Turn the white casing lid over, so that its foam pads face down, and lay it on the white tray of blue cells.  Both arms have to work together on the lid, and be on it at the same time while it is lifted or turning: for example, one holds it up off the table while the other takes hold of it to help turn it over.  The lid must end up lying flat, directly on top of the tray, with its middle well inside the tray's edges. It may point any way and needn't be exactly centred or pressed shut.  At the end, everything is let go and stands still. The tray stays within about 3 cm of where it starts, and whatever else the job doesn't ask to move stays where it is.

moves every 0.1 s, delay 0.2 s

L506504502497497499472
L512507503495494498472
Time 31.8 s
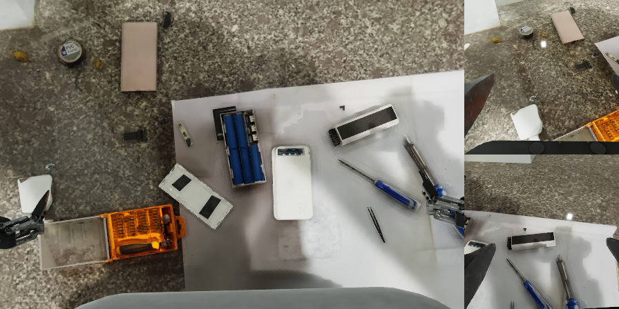C577 R580740304476558578595499530102e610648170 L414741297518559579597502476101e405657159

L523508507493491496480
L527511508490488495495
L532510511491488495500
L531509512491488495500
L531510511490488495500
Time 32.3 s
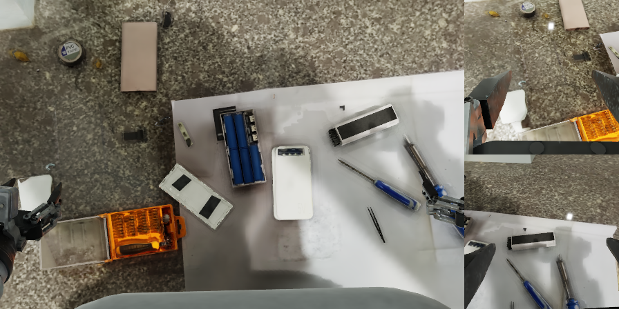C577 R580740304476558578595499530102e610648170 L422748299507571570600495495074e412665161

L530510511490488495500e522531521
L532510511491487495500e512528525
L531512509490488496500
L533513508490489495500
L529514508490489496500
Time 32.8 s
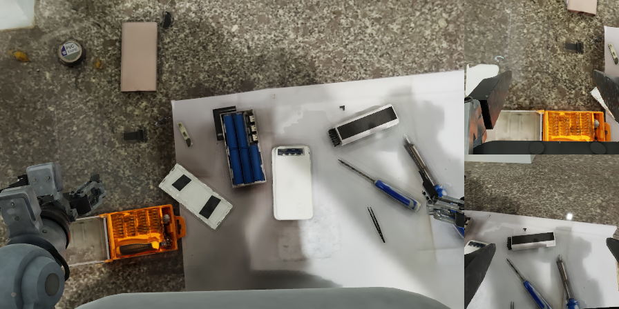C577 R580740304476558578595499530102e610648170 L437755301498584555597489522074e423681172

L529515507490489496500e509525537
L530515507490489496500e520525536
L529515507489488496500
L530515506489487495500
L529516505489487495500e530517533
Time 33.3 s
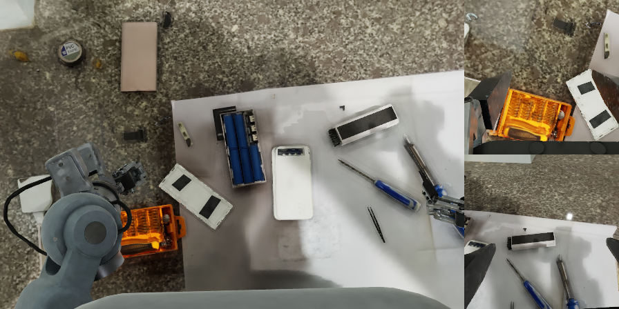C577 R580740304476558578595499530102e610648170 L450763303493593535589490545074e429692188

L526517504489487495500e519513535
L526516505490489496500
L527515502490489496500
L516510501493493498500e502505523
L511509501494494498500e491504521
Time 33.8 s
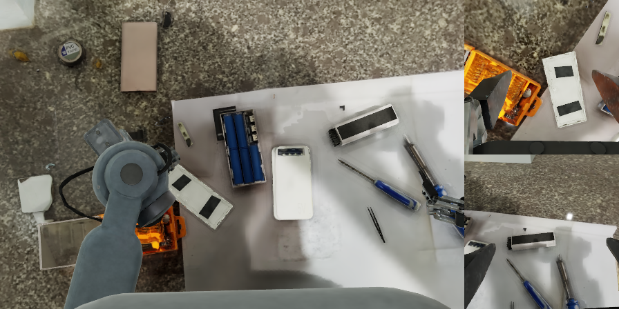C577 R580740304476558578595499530102e610648170 L464771304495599515575494566074e445699203

L510509501494494499500
L514508501495494498500
L512507500496495498500e491502517
L506505500497497499500e479502516
L502504501498499501500
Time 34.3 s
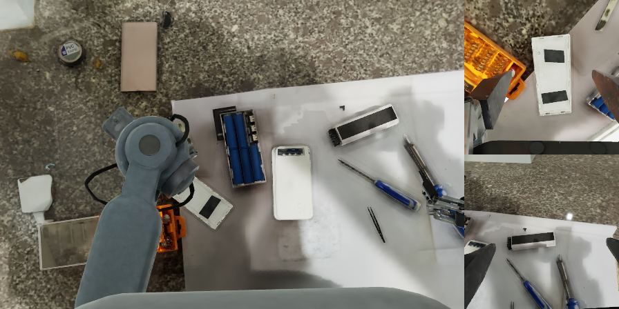C577 R580740304476558578595499530102e610648170 L471775303499600505566497575074e448701211

L506504500497498500500
L507504499497497499500
L508504498496496498500e510500502
L504505497496497499500
L503502500497498500500
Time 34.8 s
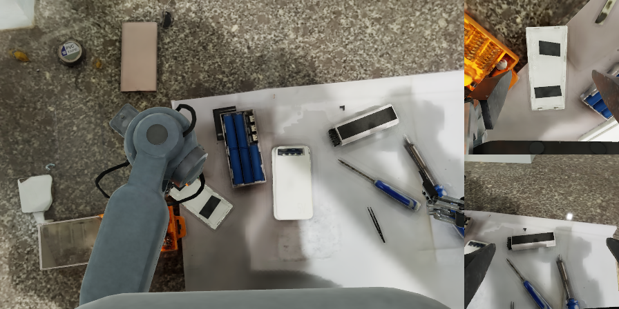C577 R580740304476558578595499530102e610648170 L473777303499600501563500577074e449701214

hold
hold
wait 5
L509505494500500500500
L517510487
L522519481e486500495
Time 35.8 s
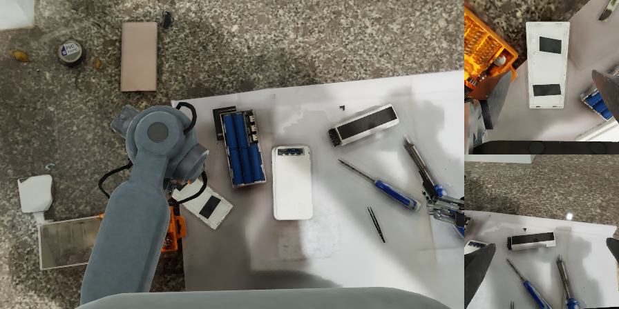C577 R580740304476558578595499530102e610648170 L474778303499600500562500579074e449701215

L521523481e482500499
L511519486
L507517494
L502519497e483500509
L502518496e478500513
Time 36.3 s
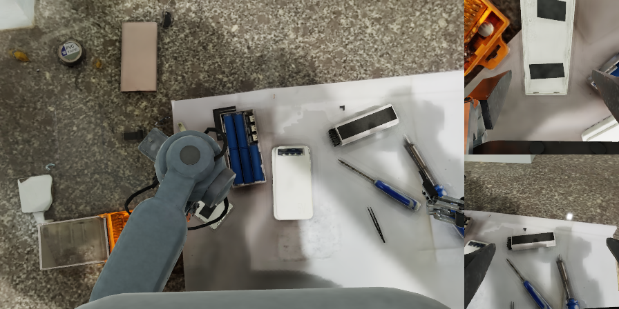C577 R580740304476558578595499530102e610648170 L483787297500600500562500579074e444701215

L497514500
L501511500
L500509499e484499511
L500505500e479498514
L496505502
